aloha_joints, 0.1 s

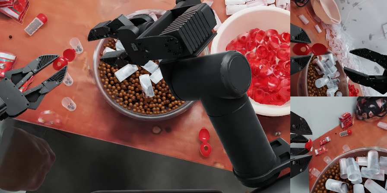R joints -21 -2 27 -109 -129 5 -84, 429 117 232, 20 70 -69, -62 -45 -64, 44. L joints 30 46 6 -116 14 -5 -27, 412 225 180, 71 -64 -29, -70 -62 -35, 27. Camera 149 -2 864, 27 4 -96, 2 -100 -3
[0.521, 0.799, 0.111, -2.029, 0.238, -0.090, -0.476, 0.25, -0.372, -0.027, 0.471, -1.904, -2.255, 0.093, -1.470, 0.41]

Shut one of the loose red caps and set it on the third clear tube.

[0.500, 0.813, 0.108, -2.012, 0.217, -0.154, -0.497, 0.19, -0.574, -0.008, 0.570, -1.704, -2.338, -0.036, -1.555, 0.40]
